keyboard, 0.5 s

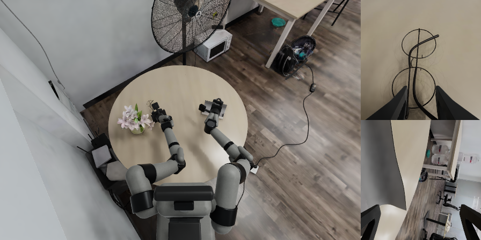R 229 1081 720, 31 40 86, 14 -92 37, 89. L -209 1156 722, -43 46 78, 88 0 48, 31. Camera 1201, -2 87 49, 100 2 0

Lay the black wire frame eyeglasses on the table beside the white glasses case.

R> f1 s7 k1 q1 j1 x40 L> d11 r1 k2 l1 x4
